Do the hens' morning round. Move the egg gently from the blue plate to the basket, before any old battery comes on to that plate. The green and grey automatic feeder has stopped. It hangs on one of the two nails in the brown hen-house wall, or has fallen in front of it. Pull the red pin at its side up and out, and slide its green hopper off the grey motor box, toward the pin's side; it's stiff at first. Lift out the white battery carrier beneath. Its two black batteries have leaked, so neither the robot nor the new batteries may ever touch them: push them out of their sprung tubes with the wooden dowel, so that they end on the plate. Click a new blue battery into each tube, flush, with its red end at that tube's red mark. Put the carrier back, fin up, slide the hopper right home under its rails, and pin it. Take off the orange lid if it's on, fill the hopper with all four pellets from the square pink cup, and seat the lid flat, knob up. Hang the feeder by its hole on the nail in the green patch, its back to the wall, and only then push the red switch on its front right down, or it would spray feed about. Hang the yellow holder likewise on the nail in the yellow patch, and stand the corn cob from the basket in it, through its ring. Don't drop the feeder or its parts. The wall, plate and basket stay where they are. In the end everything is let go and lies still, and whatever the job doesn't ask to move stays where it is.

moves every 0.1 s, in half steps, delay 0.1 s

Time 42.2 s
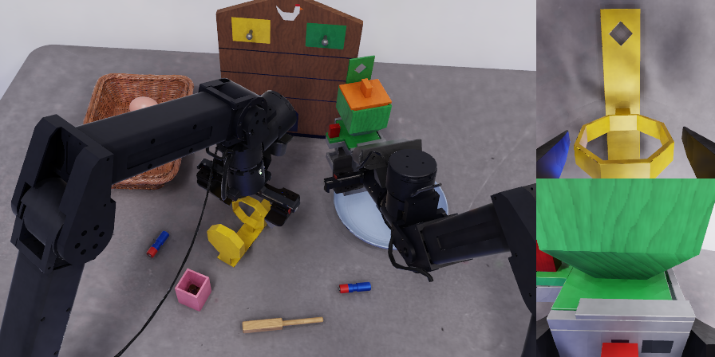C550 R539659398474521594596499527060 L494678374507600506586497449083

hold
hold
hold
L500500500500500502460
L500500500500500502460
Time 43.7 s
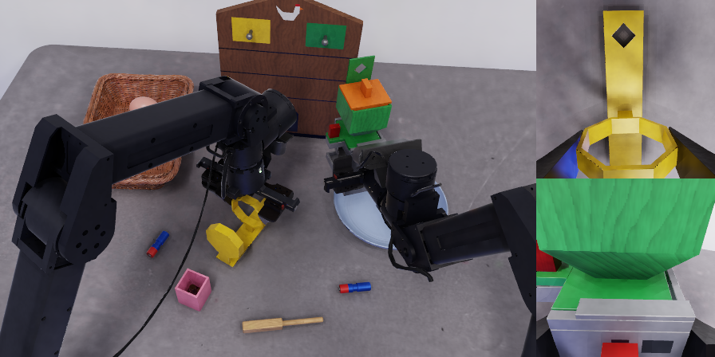C550 R539659398474521594596499527060 L493676374506600506586498449062

L498416530541500485490
L499420544559502479490
L504434554570500477490
L508438558574498474490
L511440561574494472490
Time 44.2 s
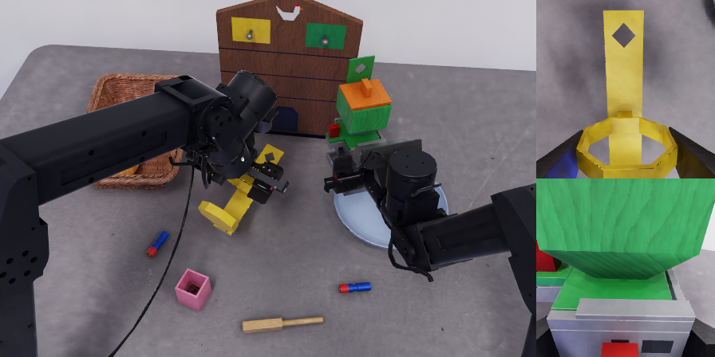C550 R539659398474521594596499527060 L491661382519587545586507450062

L511436563574492470490
L509438564574490468490
L509438560574488468490
L506438558574484466490
L504438556573480464490
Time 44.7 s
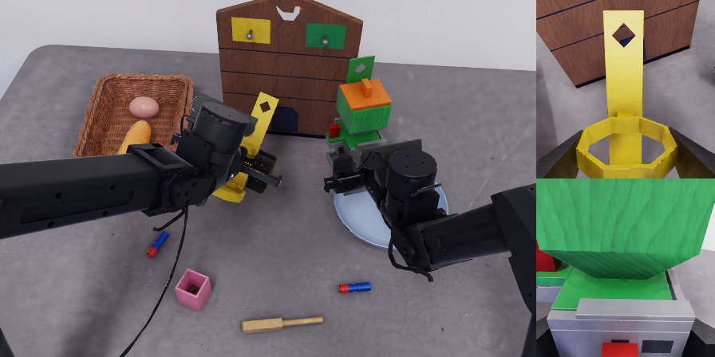C550 R539659398474521594596499527060 L491653393526548584592513464062

L502444554573478462490
L500452550571478460490
L498458550561480463490
L498462550552484466490
L501468542533490479490
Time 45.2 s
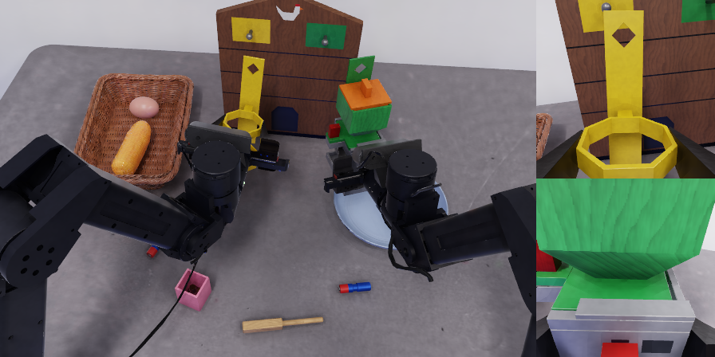C550 R539659398474521594596499527060 L491649406518499598598501482062

L499474534517496489490
L502480522508500495490
L503490514
L506494506
L506494502
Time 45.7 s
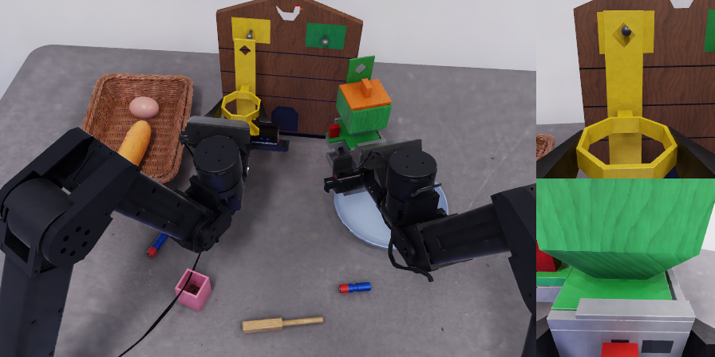C550 R539659398474521594596499527060 L490647411514493599599499486062

L506492500
L506492500
L506492500
L506492500
L504494500
L502496500
L502496500
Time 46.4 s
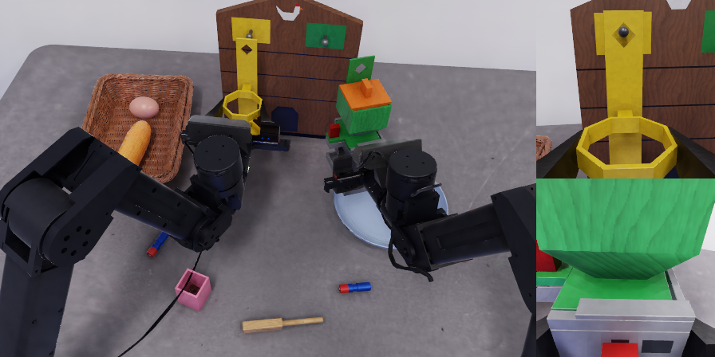C550 R539659398474521594596499527060 L490646411515492599599498485062

hold
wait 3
L500500504
L501500510
L501500518
L502502524
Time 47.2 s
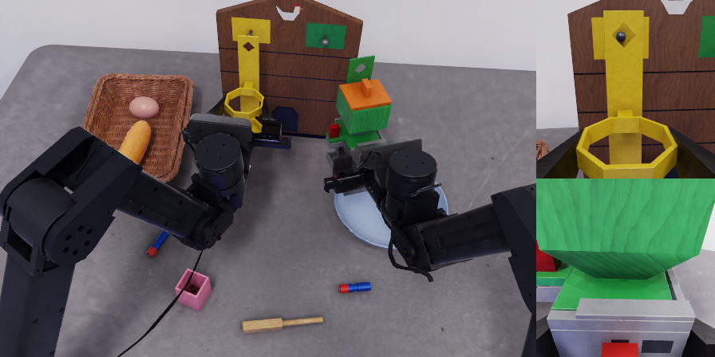C550 R539659398474521594596499527060 L492645413516491598599498484062

L500504520498500498490
L499504514
L499504508
L500504504
L500504502
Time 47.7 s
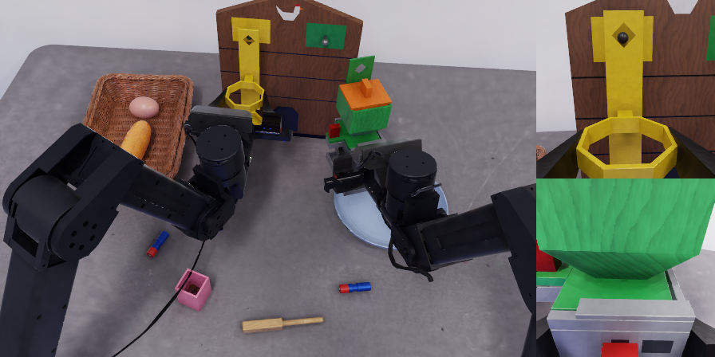C550 R539659398474521594596499527060 L491645416515491598599498485062

L498504502
hold
L498504500
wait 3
L498502502
L500500502
L500498506
L501496510
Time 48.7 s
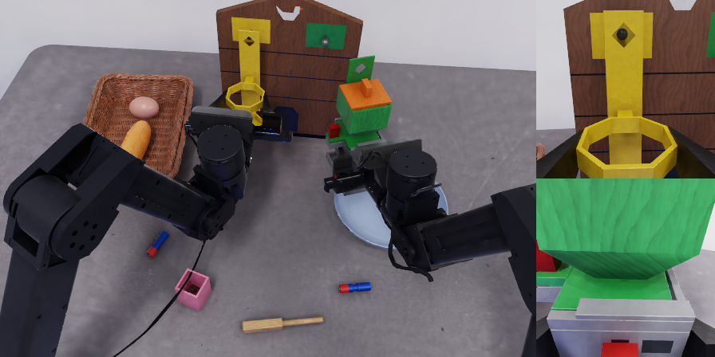C550 R539659398474521594596499527060 L492646416515492598599497484062

L501496514
L501498518
L504500524
L504502526
L504506522
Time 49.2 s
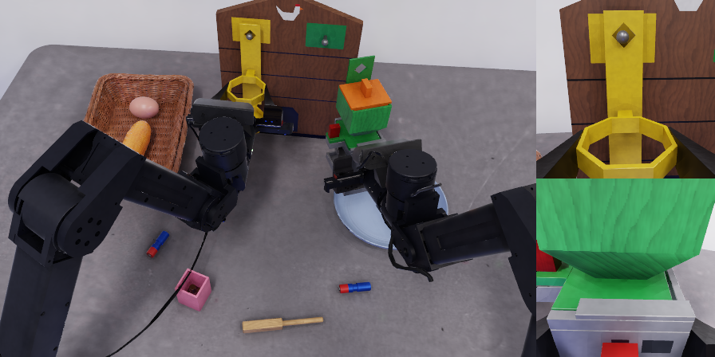C550 R539659398474521594596499527060 L492645421515492598599497485062

L503508516
L503510510
L500510504
L500508502
L500506500
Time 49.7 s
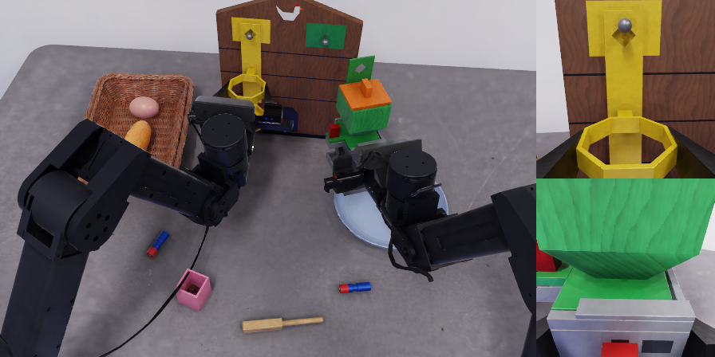C550 R539659398474521594596499527060 L492647423515492599599497485062

hold
hold
hold
hold
L500502500500498500521
L500502500500498500521
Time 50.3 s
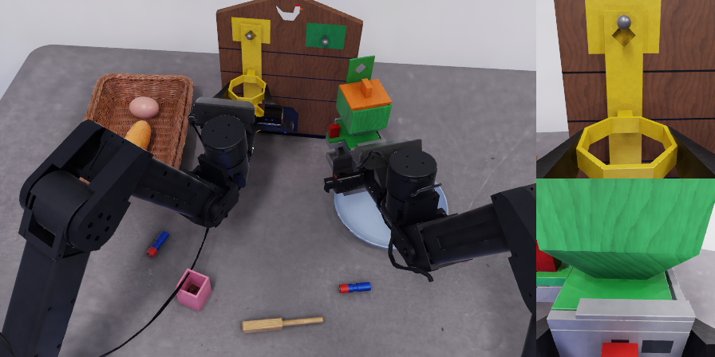C550 R539659398474521594596499527060 L492648423515492598599497484063

L497502492500498500518
L499502482
L495502458
L493498440
L482500421497514510500
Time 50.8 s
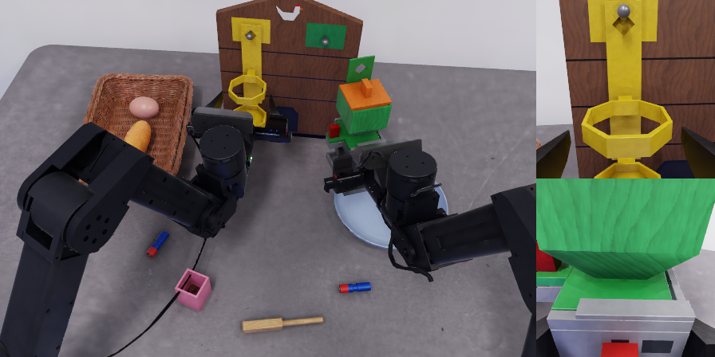C550 R539659398474521594596499527060 L491651414517494598599498483082

L471506408492528521500
R486494495500498500490 L464508402486546529500
R471490490500496500490 L460512403480556532500
R432484475498488500490 L458520399476562528500
R403478463500482500490 L460528393472566524500
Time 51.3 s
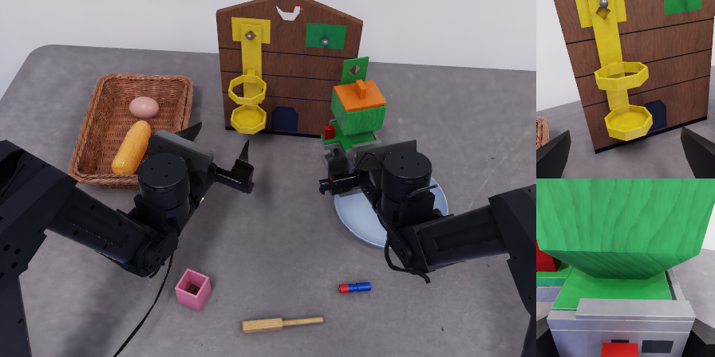C550 R534659396471522593595499530060 L481652393547511588587511452082

R378490455500478500490 L462530393471566514500
R370504454500478500490 L464530392472566506500
R374526456500480500490 L471526406476556500500
R378542457500482500490 L478518419480546496500
R407552469502486502490 L488510443488532495500
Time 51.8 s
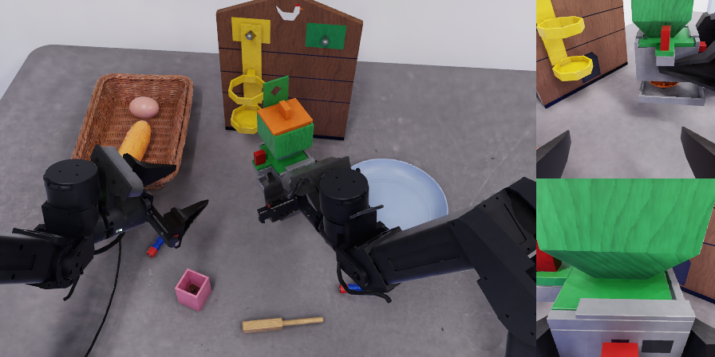C550 R503663384453523585587498549060 L471658371579528555557501418082

R430554479502490504490 L493504460494522494500
R467546494 L498500480498512496500
R492534505 L501496490500506498500
R501516508504504504490 L502496496
R500508506 L502498496
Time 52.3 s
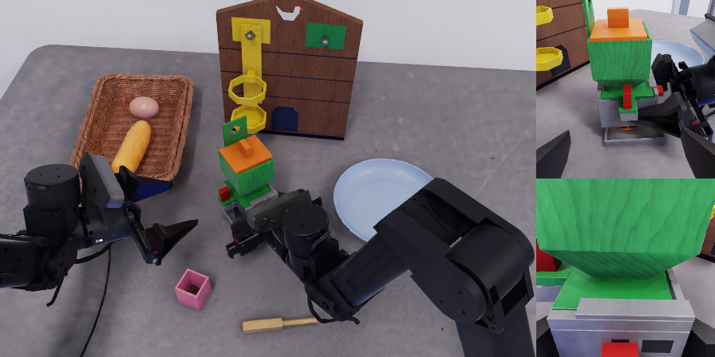C550 R494675381448522583585499553060 L470659367584528547550496413082

R500508504 L502496498
R500508502 L502496498
R502508502 L502496498
R502508502
R502508500
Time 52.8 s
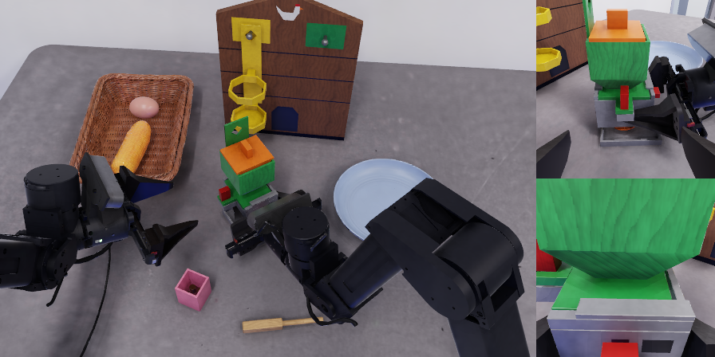C550 R494675382448520583585499553060 L470659367584527547549496413082

R502508500
R502508500
R502508502
R502508500
R502508500
R502508500
R502506500
R502506500
R502506500
R502506500
R502506500
R502506500
R502506500
R502504500
R502504500
R502504500
R502504500
R502504498
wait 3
L511504507500500500460
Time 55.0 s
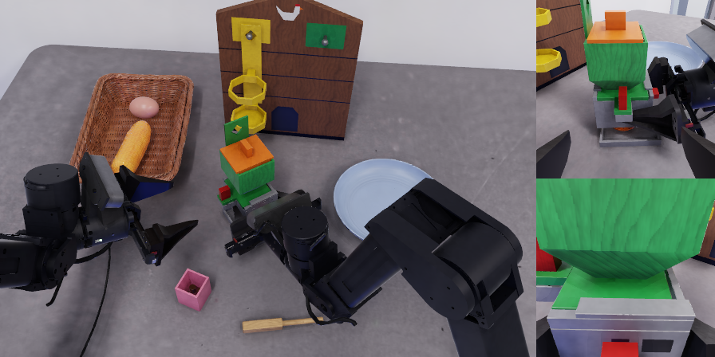C550 R494675382449520584585499552060 L470659367584527546549497413075

L523508516500500500460
L544516531500500502462
L560520544500498500481
L555518540502498500493
L545514535
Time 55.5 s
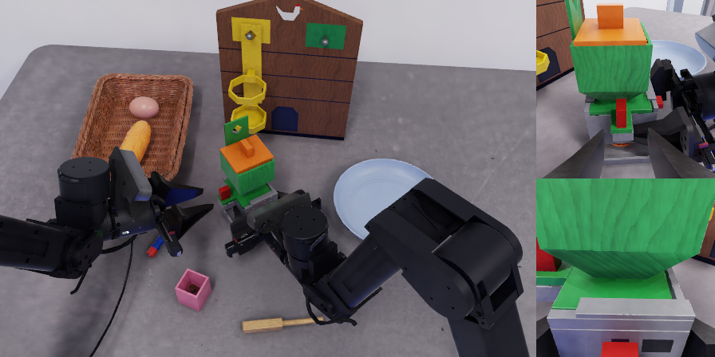C550 R494675382449520584585499552060 L481663373585528544547497412031

L528508524
L517506517
L507504510
L502502506
hold
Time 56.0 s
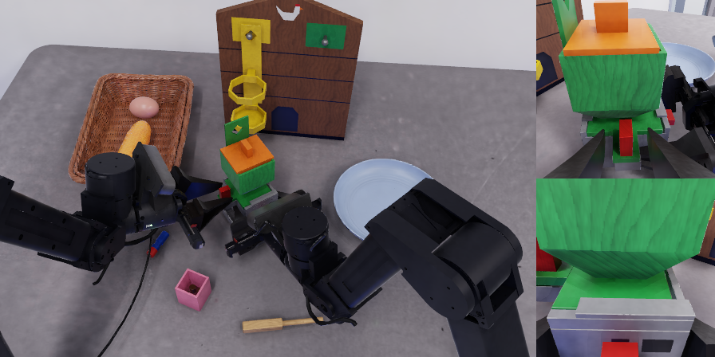C550 R494675382449520584585499552060 L485664376585528545547498412031

hold
hold
hold
hold
hold
L500500500498498500469
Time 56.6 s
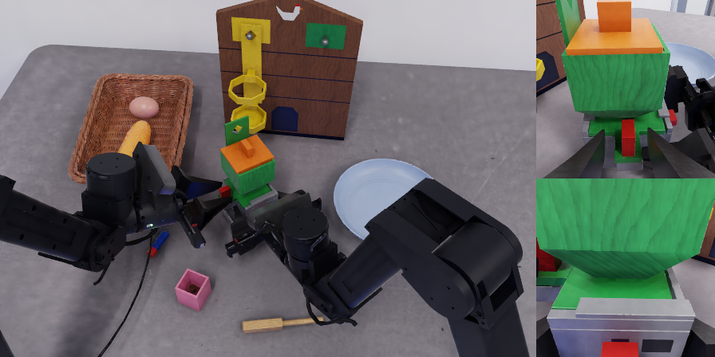C550 R494675382449520584585499552060 L485664376584528546548498412031

L500500500500498500469
L500500500500500500483
L498500500500500500493
L498500500500500500493
L500500500500500500493
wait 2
L500498500
L500496500
L500488500
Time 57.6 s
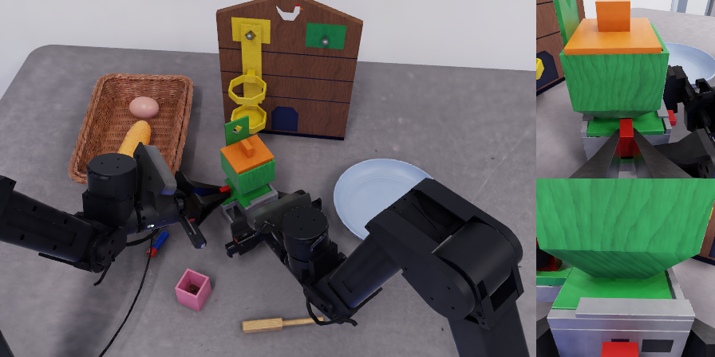C550 R494675382449520584585499552060 L485664376584528546548497413009

L500482500
L500470500
L500464500
L483464489
L466468481
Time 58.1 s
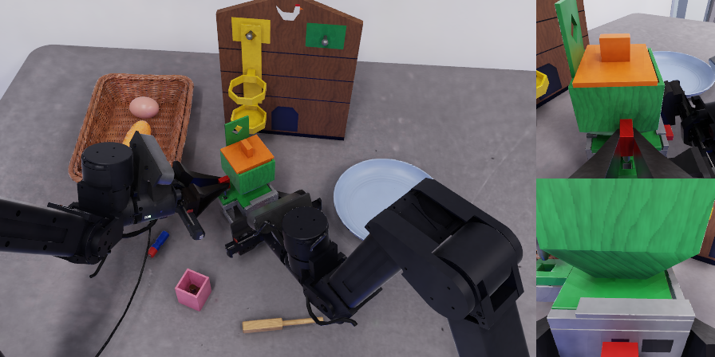C550 R494675382449520584585499552060 L484656376584527547549498413009

L451496464479492514493
L444522452460484525493
L440544448447480538493
L440556448441478545493
L440556446444482548493
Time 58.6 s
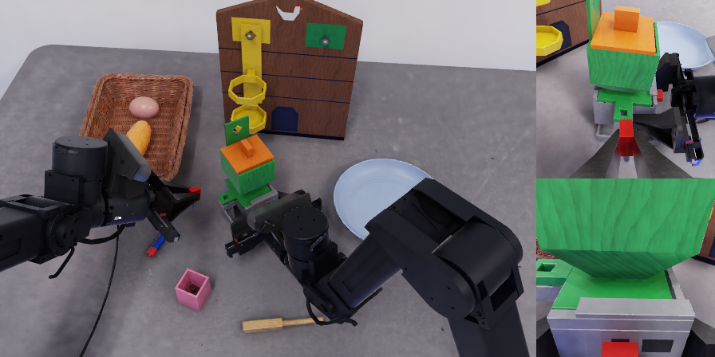C550 R494675382449520584585499552060 L472658367570555545561486422009

L440554444446484550493
L441550442448488552493
L441546442448492554493
L439544442450496556493
L439542442452498558493
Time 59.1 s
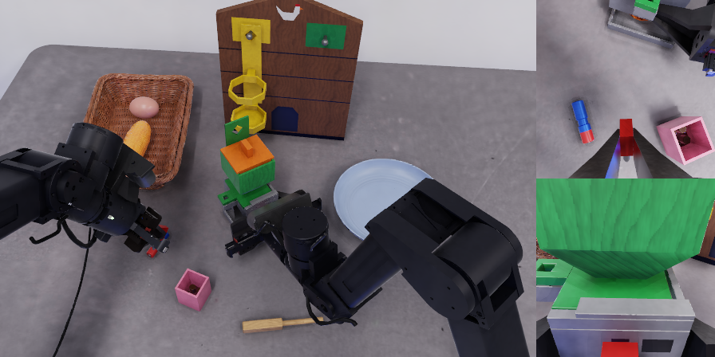C550 R494675382449520584585499552060 L458670356535592520575485436009

L439540442452502558493
L437538443452506558493
L440540444454510558493
L442542446456512556493
L461546463473508536493
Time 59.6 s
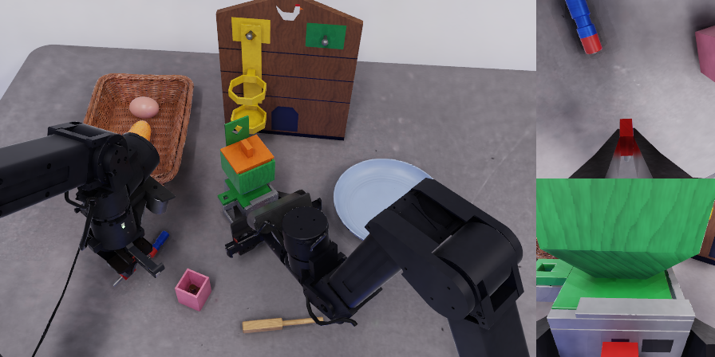C550 R494675382449520584585499552060 L445680345490598485575497434009

L480546479485502517493
L493534492496500504493
L498524496
L498512496
L498508496
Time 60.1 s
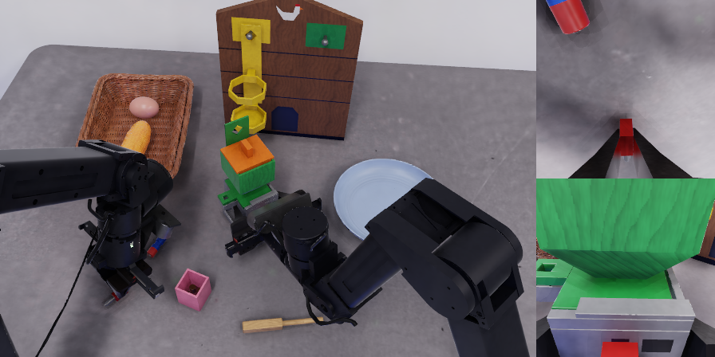C550 R494675382449520584585499552060 L443688343484597481575499434009

L498504494
L498502494
L498500494
L498500494
L498500494
L498500494
L498500494
L498500494
L498500494
hold
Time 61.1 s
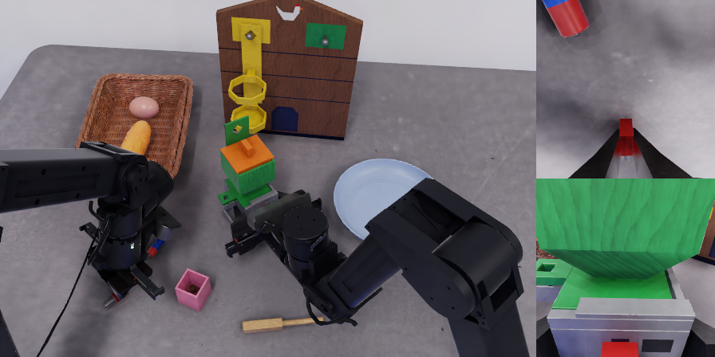C550 R494675382449520584585499552060 L442688342484597480575499434009

hold
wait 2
L500500500498500500540
L500500500498500500540
L500500502500500500540
L502498504502500500540
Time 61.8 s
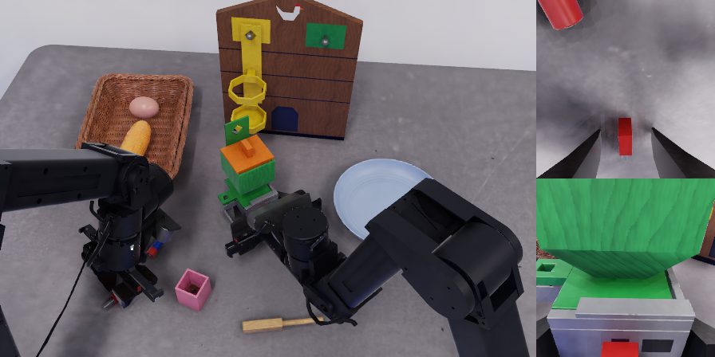C550 R494675382449520584585499552060 L442689341483596478575498434050

L502498504502500500535
L502498504502500500521
L500500502502500500507
hold
hold
